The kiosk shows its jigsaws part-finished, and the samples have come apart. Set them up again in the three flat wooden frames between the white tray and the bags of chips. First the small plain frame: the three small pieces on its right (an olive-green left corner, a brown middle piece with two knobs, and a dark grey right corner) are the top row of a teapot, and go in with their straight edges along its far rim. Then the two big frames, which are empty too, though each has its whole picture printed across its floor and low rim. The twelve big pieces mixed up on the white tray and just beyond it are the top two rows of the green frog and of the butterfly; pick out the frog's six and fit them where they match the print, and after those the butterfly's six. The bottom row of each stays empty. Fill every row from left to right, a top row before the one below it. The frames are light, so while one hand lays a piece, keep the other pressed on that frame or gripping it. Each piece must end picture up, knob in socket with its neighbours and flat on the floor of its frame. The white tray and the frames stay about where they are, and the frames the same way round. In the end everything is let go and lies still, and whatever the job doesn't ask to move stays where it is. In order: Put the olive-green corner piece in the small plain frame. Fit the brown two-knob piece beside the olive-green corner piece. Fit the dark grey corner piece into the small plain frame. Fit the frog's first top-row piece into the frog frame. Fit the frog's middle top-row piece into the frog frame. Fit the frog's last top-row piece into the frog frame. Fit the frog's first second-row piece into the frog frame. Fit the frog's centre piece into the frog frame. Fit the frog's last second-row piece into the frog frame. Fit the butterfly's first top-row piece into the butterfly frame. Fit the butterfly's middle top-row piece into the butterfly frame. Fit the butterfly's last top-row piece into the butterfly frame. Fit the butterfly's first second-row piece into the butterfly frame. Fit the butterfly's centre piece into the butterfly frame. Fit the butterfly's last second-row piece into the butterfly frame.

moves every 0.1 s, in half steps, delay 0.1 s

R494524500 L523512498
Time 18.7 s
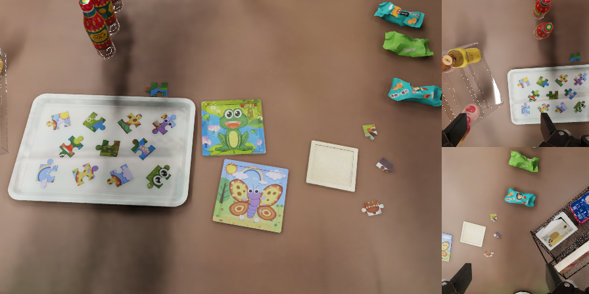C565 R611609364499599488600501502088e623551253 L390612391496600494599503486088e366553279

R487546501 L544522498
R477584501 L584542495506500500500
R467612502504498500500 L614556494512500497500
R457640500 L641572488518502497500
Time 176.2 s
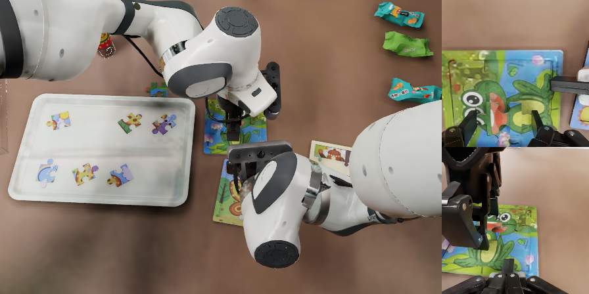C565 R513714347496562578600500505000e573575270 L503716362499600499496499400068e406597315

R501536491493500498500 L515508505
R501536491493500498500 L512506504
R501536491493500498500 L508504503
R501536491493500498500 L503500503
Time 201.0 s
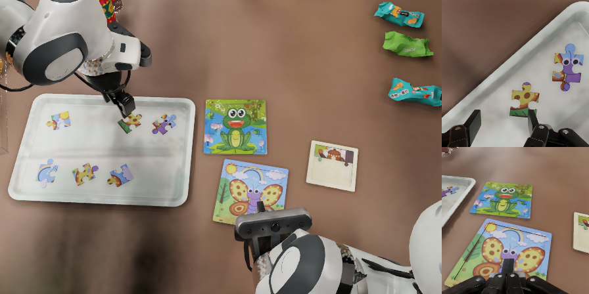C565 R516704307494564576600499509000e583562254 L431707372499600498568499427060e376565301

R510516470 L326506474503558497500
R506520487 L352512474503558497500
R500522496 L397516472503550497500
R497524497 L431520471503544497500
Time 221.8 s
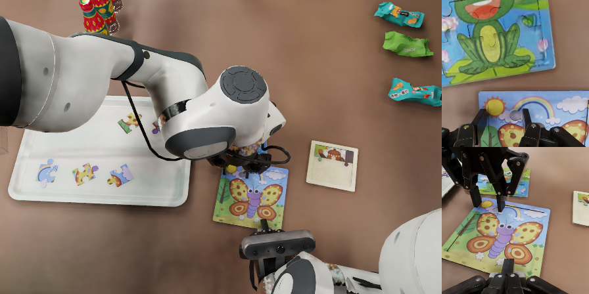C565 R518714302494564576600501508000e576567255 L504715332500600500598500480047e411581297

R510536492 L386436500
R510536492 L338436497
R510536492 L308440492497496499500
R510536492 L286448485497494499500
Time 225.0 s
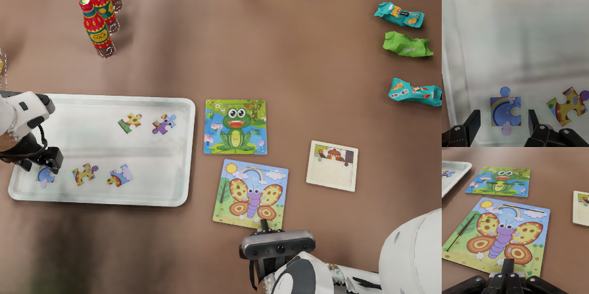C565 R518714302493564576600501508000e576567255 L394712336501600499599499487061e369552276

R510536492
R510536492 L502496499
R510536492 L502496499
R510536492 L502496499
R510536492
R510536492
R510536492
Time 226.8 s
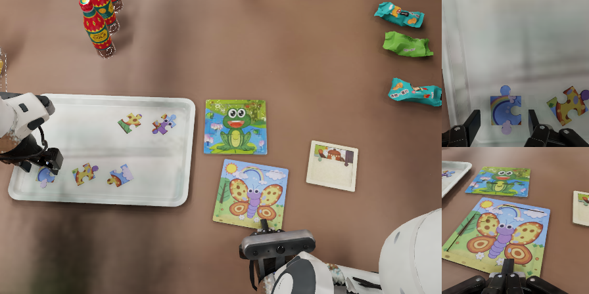C565 R518714302493564576600501508000e576567255 L394712335500600500599500488061e369552276

R510536492 L503530507
R510536492 L500526506
R510536492 L500522504
R510536492 L500518504
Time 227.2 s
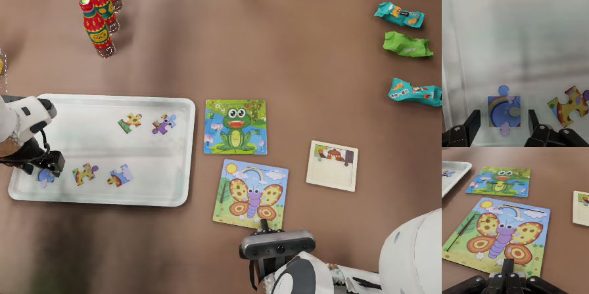C565 R518714302493564576600501508000e576567255 L395714335500600500599500488061e369553278

R510536492 L500514506
R510536492 L500514506
R510536492 L500512506
R510536492 L500512506
R510536492 L500514506
R510536492 L500512506
R510536492 L502510506
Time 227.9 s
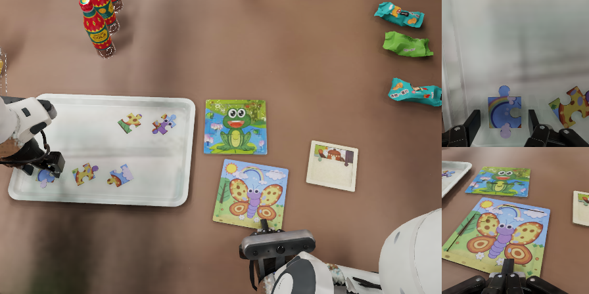C565 R518714302493564576600501508000e576567255 L394716335501600500599499488061e369554280

R510536492 L504506505
R510536492 L504502505
R510536492 L503500503
R510536492
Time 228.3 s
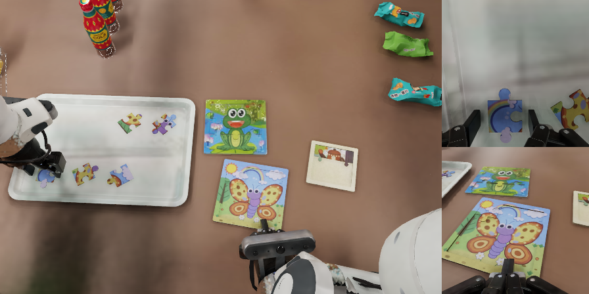C565 R518714302493564576600501508000e576567255 L394717335501600500599499488061e370554282

R510536492
R510536492
R510536492
R510536492
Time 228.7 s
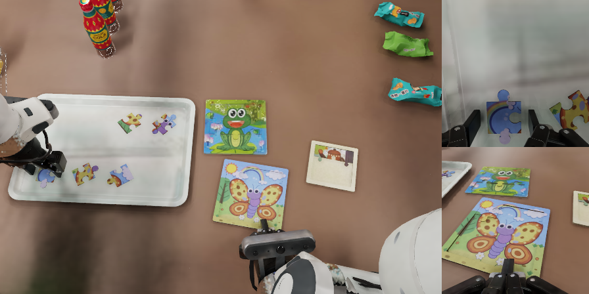C565 R518714302493564576600501508000e576567255 L395717336501600500599499488061e370554282

R510536492
R510536492
R510536492
R510536492
R510536492 L499496498
R510536492 L499496498
R510536492 L499496498
R510536492 L499496498
R510536492 L499496498
R510536492 L499496498
R510536492 L499496498
R510536492
R510536492 L499498496
R510536492 L499500496
R510536492 L499500496
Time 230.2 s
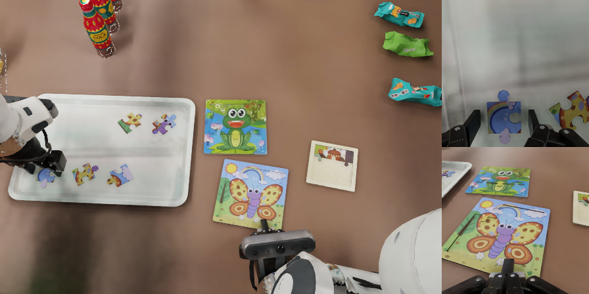C565 R518714302493564576600501508000e576567255 L395716336501600500599499488061e370554281

R510536492
R510536492
R510536492
R510536492
R510536492 L500500500500498500493
R510536492 L502500499500498500493
R510536492 L502500499500498500491
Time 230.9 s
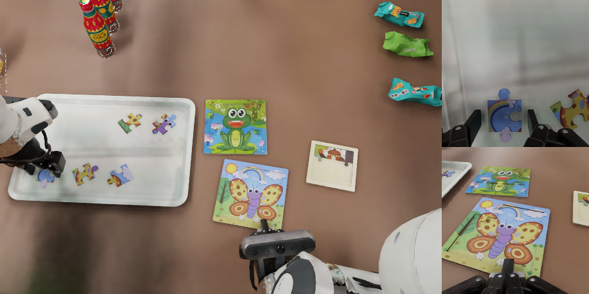C565 R518714302493564576600501508000e576567255 L394716335501600500599499488054e370554281

R510536492
R510536492 L502500499500500500493
R510536492
R510536492 L500500500500500500493
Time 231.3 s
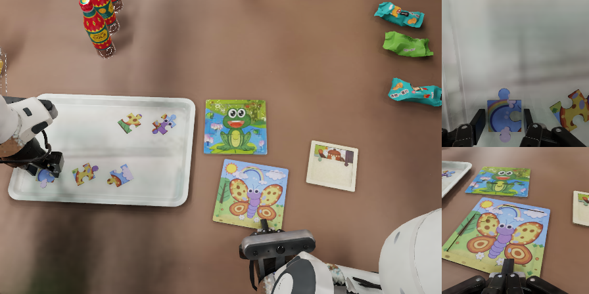C565 R518714302493564576600501508000e576567255 L394716335501600500599499488048e370554281

R510536492
R510536492 L500500500500500500460
R510536492 L500500500500500500460
R510536492 L500500500500500500460
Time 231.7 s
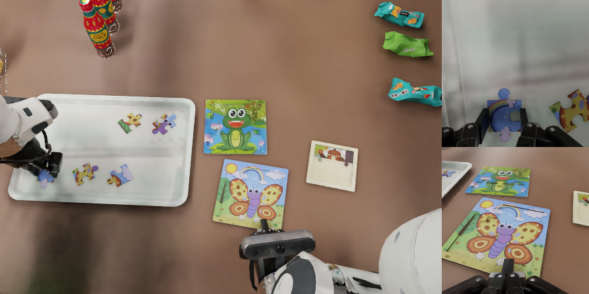C565 R518714302493564576600501508000e576567255 L394716335501600500599499488040e370554281

R510536492 L500500500500500500460
R510536492 L500500500500500500460
R510536492
R510536492
R510536492
R510536492
R510536492
R510536492
R510536492
R510536492 L500500500500500500521
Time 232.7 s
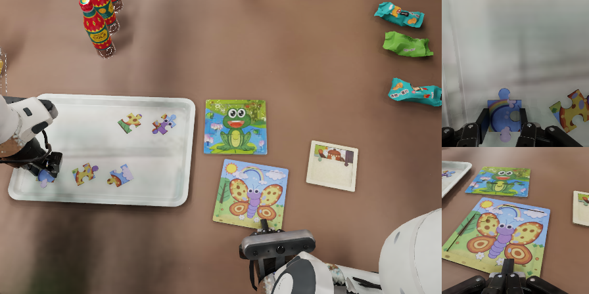C565 R518714302493564576600501508000e576567255 L394716335501600500599499488040e370554281

R510536492 L500500500500500500521
R510536492 L500500500500500500521
R510536492 L500500500500500500514
R510536492 L500500500500500500505
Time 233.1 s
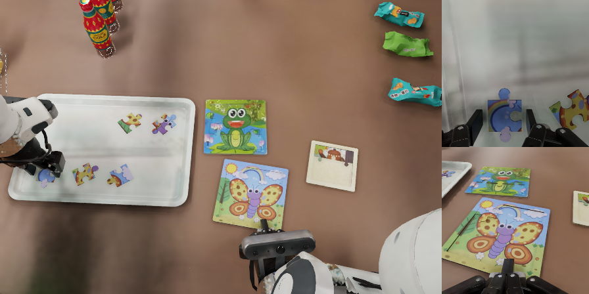C565 R518714302493564576600501508000e576567255 L394716335501600500599499488059e370554281

R510536492
R510536492
R510536492
R510536492
R510536492
R510536492
R510536492
R510536492
R510536492 L500496500
R510536492 L500494500
R510536492 L500492500
R510536492 L500494500
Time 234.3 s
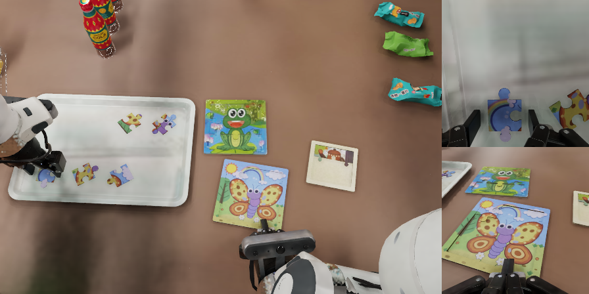C565 R518714302493564576600501508000e576567255 L394716335501600500599499488061e370554281

R510536492 L500496500
R510536492
R510536492
R510536492
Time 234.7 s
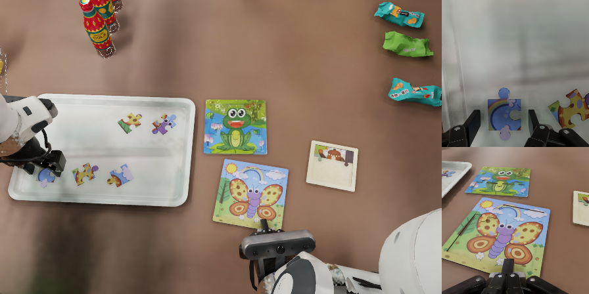C565 R518714302493564576600501508000e576567255 L395715335501600500599499489061e370554280

R510536492
R510536492
R510536492
R510536492
R510536492
R512536491
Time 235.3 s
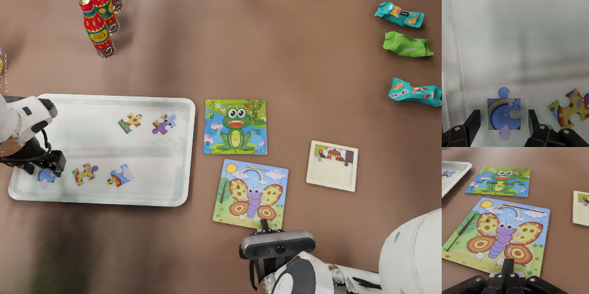C565 R518714302493564576600501508000e576567255 L395715335501600500599499489061e370554280

R510536492
R510536492 L499502503
R510536492 L500504504
R510536492 L500506506
R510536492 L501508508
R510536492 L501510508
R510536492 L501512508
R510536492 L500512504
R510536492 L499512503
R510536492 L499512503
R510536492 L499512503
R510536492 L499512503
R510536492 L499510503
R510536492 L499510503
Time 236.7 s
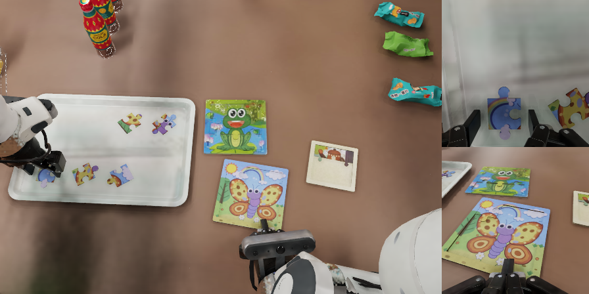C565 R518714302493564576600501508000e576567255 L394716335501600500599499488061e370554280

R510536492 L500508504
R510536492 L502506506
R510536492 L505504507
R510536492 L505502507
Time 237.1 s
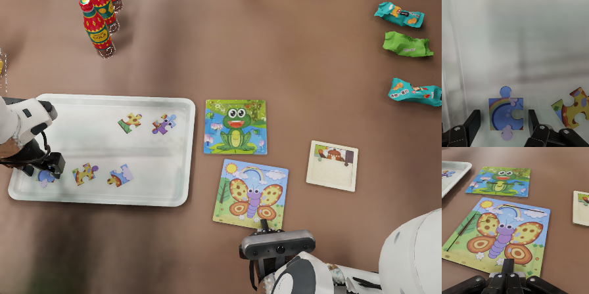C565 R518714302493564576600501508000e576567255 L394717335500600499599500488061e370554281

R510536492 L504500505
R510536492 L503498503
R510536492
R510536492
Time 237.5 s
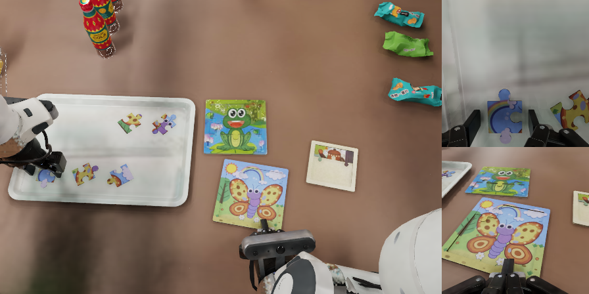C565 R518714302493564576600501508000e576567255 L394717335501600500599499488061e370554282

R510536492
R510536492
R510536492 L500500500500500500493
R510536492 L500500500500500500493
R510536492 L500500500500500500489
R510536492 L500500500500500500495
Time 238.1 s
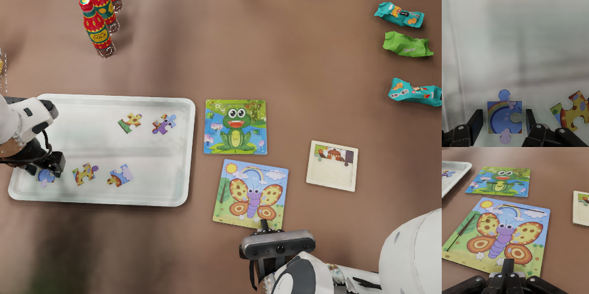C565 R518714302493564576600501508000e576567255 L394717336501600500599499488054e370554282

R510536492 L500500500500500500493
R512536491
R510536492 L500500500500500500493
R510536492
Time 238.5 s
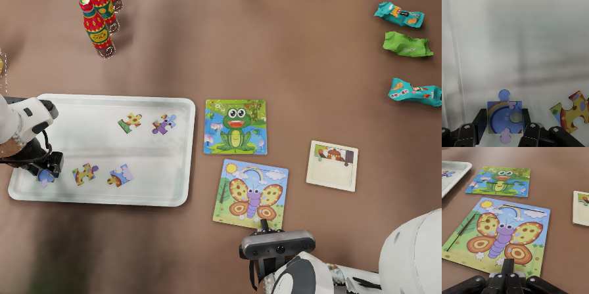C565 R518714302493564576600501508000e576567255 L394717336501600500599499488046e370554282

R510536492 L500500500500500500460
R510536492 L504500499500502500460
R510536492 L506500498500502500460
R510536492 L506500498500502500460
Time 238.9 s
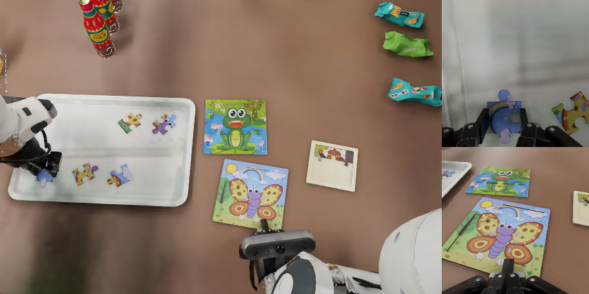C565 R518714302493564576600501508000e576567255 L394717336501600500599499489040e370554282

R510536492 L504500499500502500460
R510536492
R510536492
R510536492
R512536491
R510536492
R510536492
R510536492
R510536492 L514484499
R510536492 L530466499
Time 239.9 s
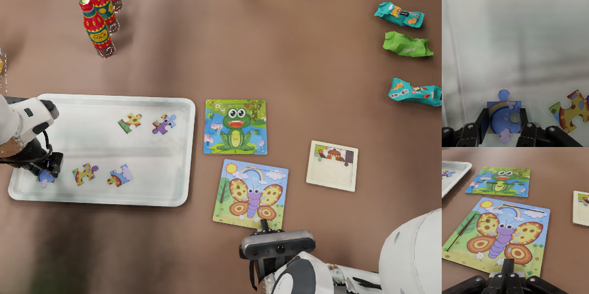C565 R518714302493564576600501508000e576567255 L395717335501600500599499488040e370554281

R510536492 L567454495500512500490
R510536492 L596444492498526501490
R510536492 L630442488498544501490
R510536492 L655446484498556501490
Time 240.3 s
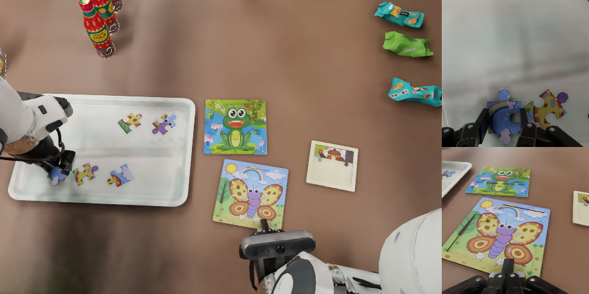C565 R518714302493564576600501508000e576567255 L405713336501600501598499480040e372553279

R510536492 L667456482498564501490
R512536491 L669466483496566501490
R510536492 L671478487497568503490
R510536492 L671490491495570504490
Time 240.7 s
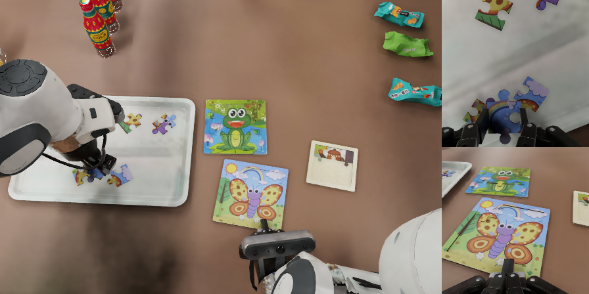C565 R518714302493564576600501508000e576567255 L431705333502600502587500451040e376554276

R510536492 L673500492495570504490
R510536492 L674506494493572505490
R510536492 L676510495493572505490
R510536492 L677512497493572505490
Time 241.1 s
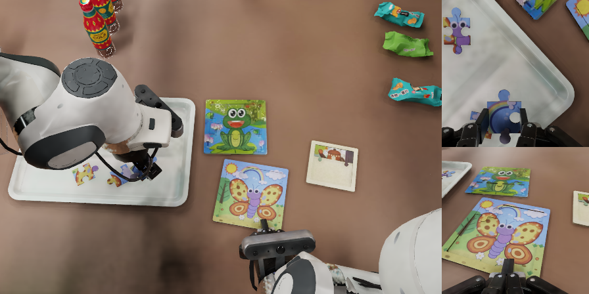C565 R518714302493564576600501508000e576567255 L457703331502600503565501424040e384557282

R510536492 L680516498493572505490
R510536492 L682520498494572507490
R510536492 L680524498496572506490
R510536492 L680530498496572506490
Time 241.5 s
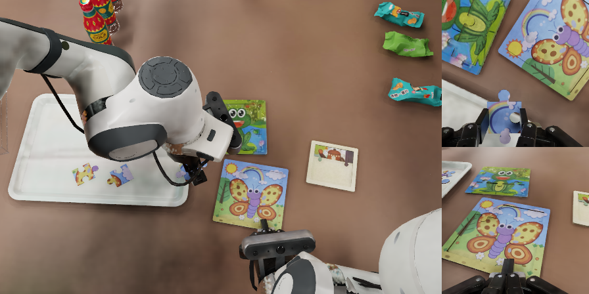C565 R518714302493564576600501508000e576567255 L486703329502600502530501405040e396567292

R510536492 L661534499496572506490
R510536492 L643536502496572506490
R512536491 L607540505496564506490
R510536492 L578542506496556506490
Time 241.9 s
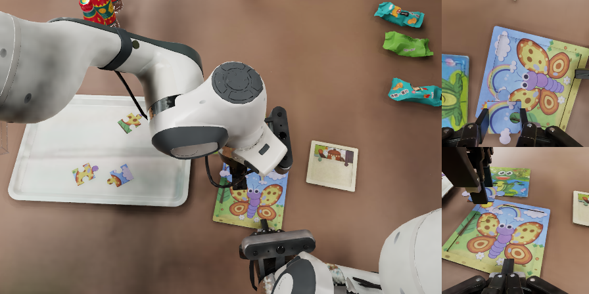C565 R518714302493564576600501508000e576567255 L506706328502600502500502400040e406578298

R510536492 L545540506496538506490
R510536492 L524536506496522506490
R510536492 L508530503498512505490
R512536491 L503524501498508505490
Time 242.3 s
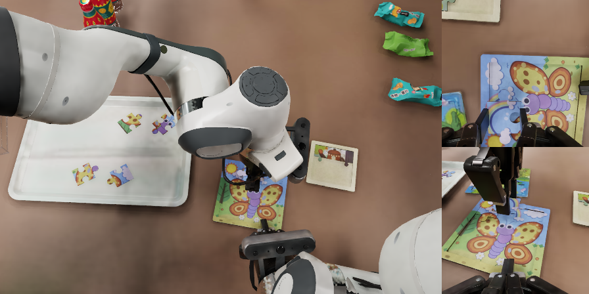C565 R518714302493564576600501508000e576567255 L514711328502600500483501401040e411586302

R510536492 L500518500498508505490
R510536492 L500514500500508504490
R510536492 L498508501500508504490
R510536492 L497506499500506504490
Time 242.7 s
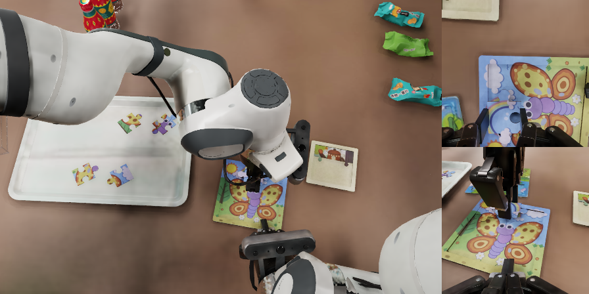C565 R518714302493564576600501508000e576567255 L514714329502600500483500402040e412588303

R510536492 L497504499500506504490
R512536491 L497504499500506504490
R510536492 L497504499500506504490
R510536492 L497504499500504504490
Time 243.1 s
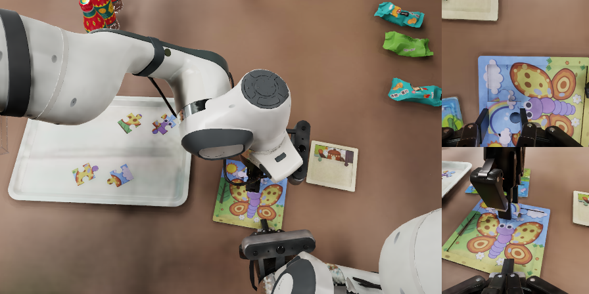C565 R518714302493564576600501508000e576567255 L514714329502600500482500402040e412588303

R512536493
R510536492
R510536492
R510536492
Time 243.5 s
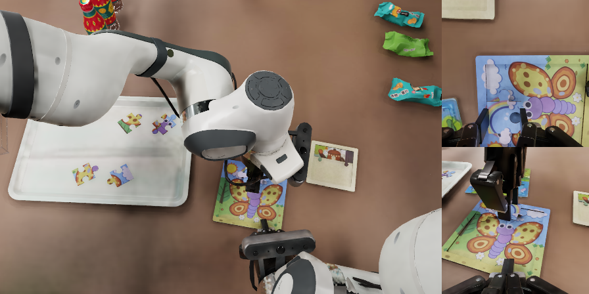C565 R518714302493564576600501508000e576567255 L514714329500600500480500402040e413589302

R510536492
R512536491
R510536494
R510536494
R510536492 L501500497
R512536491 L502502499
R510536492 L502504499
R510536492 L504504500
R512536491 L504504500
R510536494 L504504500
R512536491 L504504499
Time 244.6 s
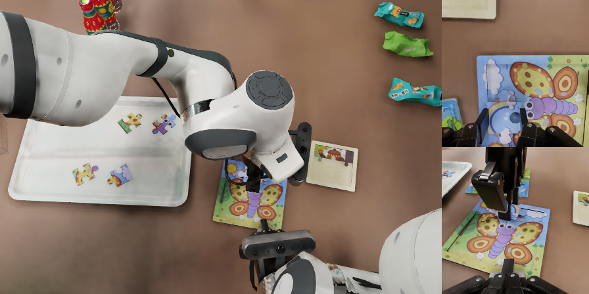C565 R518714302493564576600501508000e576567255 L514715329500600500480500402040e413589303

R510536492 L504502499
R510536494 L502502499
R510536494
R510536492
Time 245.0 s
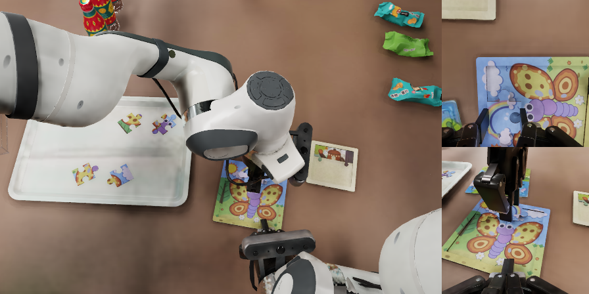C565 R518714302493564576600501508000e576567255 L515715329500600499480499402040e414590303

R512536491
R512536491
R512536493
R510536492
R510536494
R512536493
R512536491
R510536492
R510536494
R510536494
R510536492 L501500502
R512536493
R510536494
R512536491
R512536491
R512536493
R510536494
R510536494
R512536491
R512536493 L500500500500502500514
R512536493 L500500500500502500507
R510536494 L500500500500500500507
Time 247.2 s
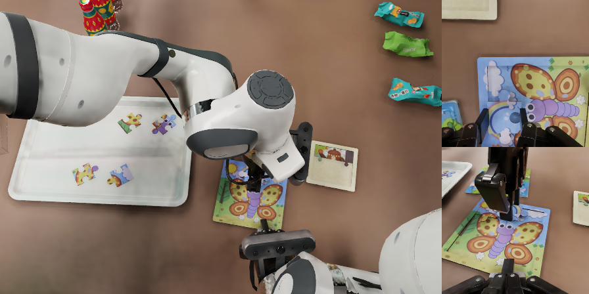C565 R518714302493564576600501508000e576567255 L515715329500600499480499402046e414590303

R512536493
R512536493
R512536493
R512536493
R512536493
R512536493
R512536493
R512536493 L487480499
R512536493 L476460499
R512536493 L436444501500490500500
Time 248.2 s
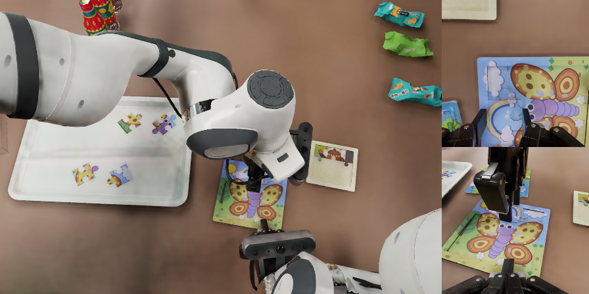C565 R518714302493564577600501508000e576567255 L515715329500600499480499402047e413589303

R512536493 L398432503500482500500
R510536494 L350432501500472500500
R512536493 L318438501502464499500
R512536493 L298450495504458499500
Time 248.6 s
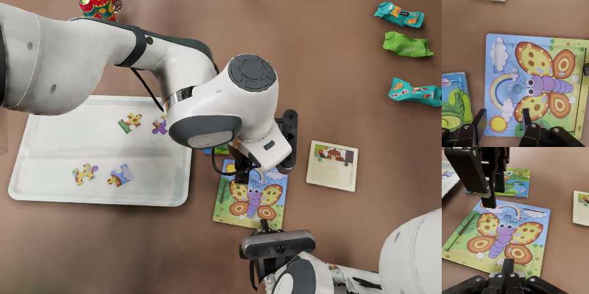C565 R518714302493564577600501508000e576567255 L505709331499600497488497401047e406582302

R512536493 L288460491506456500500
R512536493 L285472488506454500515
R512536493 L287478487506454500515
R512536493 L291486487508452499512
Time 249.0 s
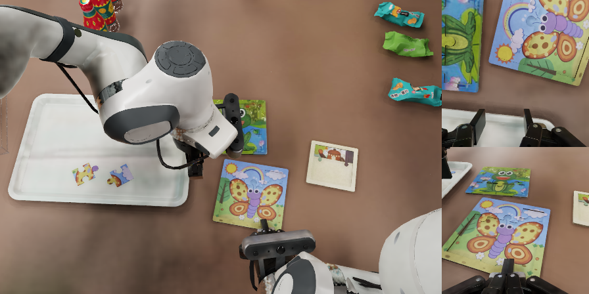C565 R518714302493564577600501508000e576567255 L478705333499600496510496401055e392568296

R512536493 L295492488508452499500
R512536493 L319500487508452499500
R512536491 L339506490508454499500
R512536493 L380512491508458499500
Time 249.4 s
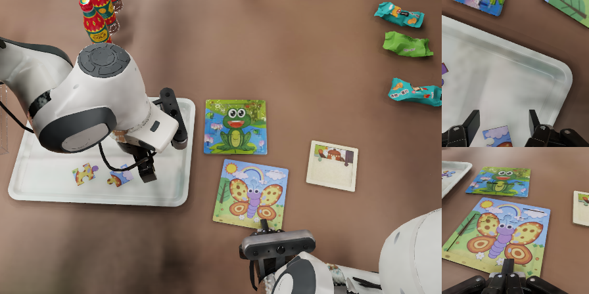C565 R518714302493564577600501508000e576567255 L452706334499600496532496405062e382559288

R512536493 L413518491508464499500
R512536493 L449520490508476499500
R512536493 L470520490507486497500
R512536493 L483518494507494497500
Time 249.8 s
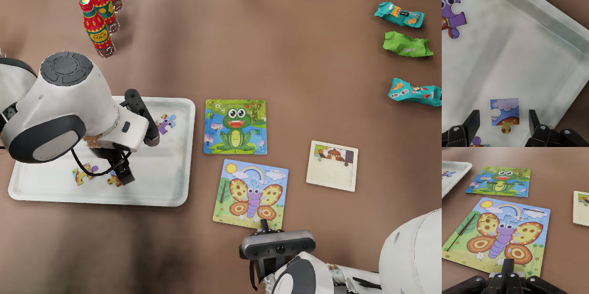C565 R518714302493564577600501508000e576567255 L440709333500600496547497412062e379557285

R512536493 L490518495508496499500
R512536493 L491518495506498500500
R512536493 L496516495
R512536493 L496512495
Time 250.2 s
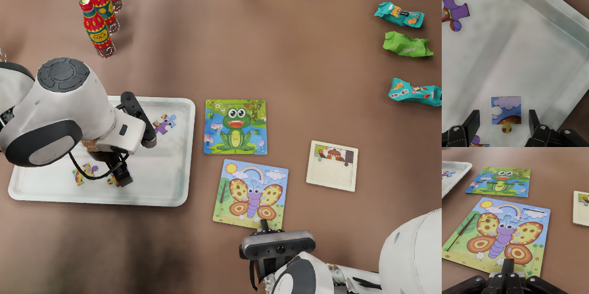C565 R518714302493564577600501508000e576567255 L439711333500600497549498413062e379557286

R512536493 L497508497506500498500
R512536493 L497506499506500498500
R512536493 L497504499506502498500
R512536493 L497504497506502498500
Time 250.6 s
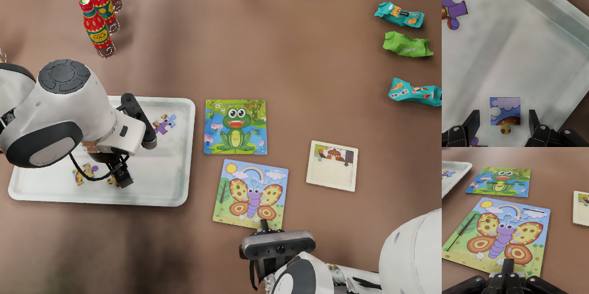C565 R518714302493564577600501508000e576567255 L439712333500600498549498413062e380558287

R512536493 L496504495
R512536493 L496504495
R512536493 L497502497
R512536493
